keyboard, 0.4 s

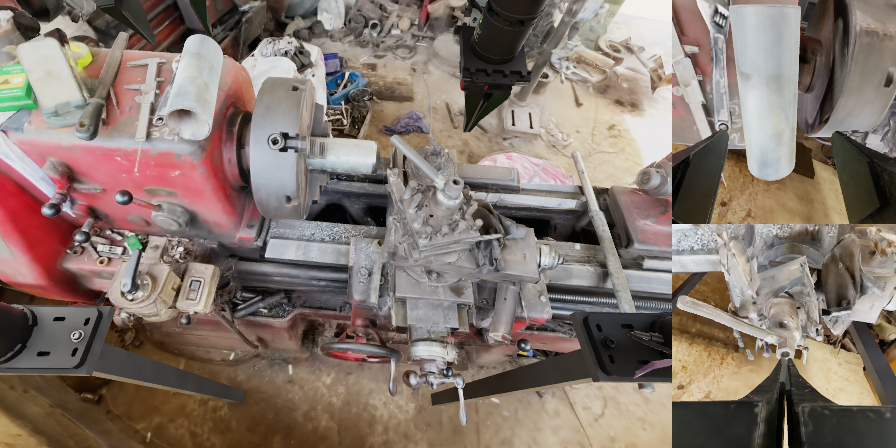R 191 324 373, 2 99 17, 99 0 -10, 0. L -233 262 497, 6 92 39, 99 -10 7, 84. Camera 412, 0 85 52, 100 0 0

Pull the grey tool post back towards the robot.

R> f19 w2 L> f1 z3
